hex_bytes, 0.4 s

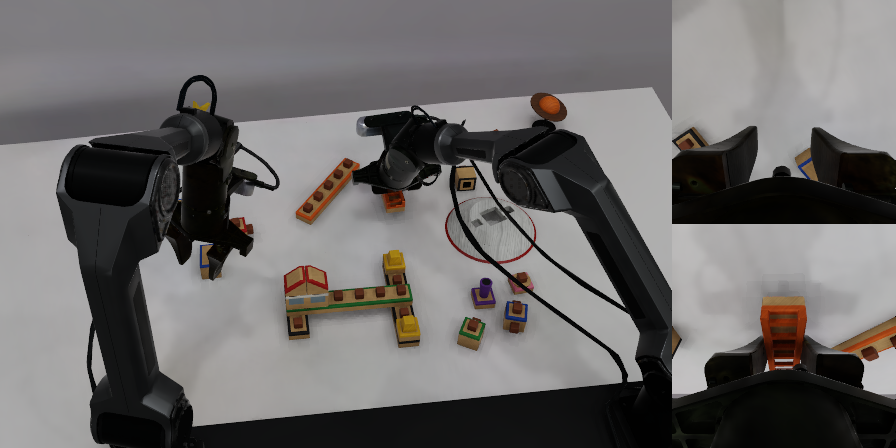R 89 1006 1024, -9 87 48, -99 -1 -17, 31. L -190 899 764, -15 99 -5, -89 -12 43, 43. Camera 1047, 0 73 68, 100 0 0

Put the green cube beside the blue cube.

8FF90D7748337FA85EFFF8008008008008008008F1
